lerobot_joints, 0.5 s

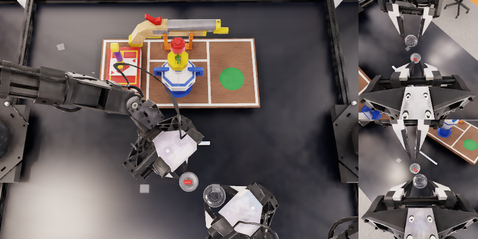R joints 39 19 24 -55 60 122, -126 -77 71, 52 47 -71, 67 -74 0, 46. L joints 4 17 22 -55 40 89, -73 2 80, -50 -40 -77, -69 72 7, 14. Camera -131 -2 693, 27 1 -96, 0 -100 -1
{"right_j1.pos": 39.5, "right_j2.pos": 19.2, "right_j3.pos": 23.8, "right_j4.pos": -54.7, "right_j5.pos": 59.7, "right_j6.pos": 122.1, "right_grip.pos": 76, "left_j1.pos": 4.4, "left_j2.pos": 16.7, "left_j3.pos": 22.2, "left_j4.pos": -54.6, "left_j5.pos": 40.1, "left_j6.pos": 88.9, "left_grip.pos": 24}

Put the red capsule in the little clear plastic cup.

{"right_j1.pos": 31.9, "right_j2.pos": 23.7, "right_j3.pos": 18.9, "right_j4.pos": -59.1, "right_j5.pos": 55.3, "right_j6.pos": 118.7, "right_grip.pos": 70, "left_j1.pos": 7.4, "left_j2.pos": 15.6, "left_j3.pos": 26.7, "left_j4.pos": -68.5, "left_j5.pos": 40.1, "left_j6.pos": 108.1, "left_grip.pos": 25}
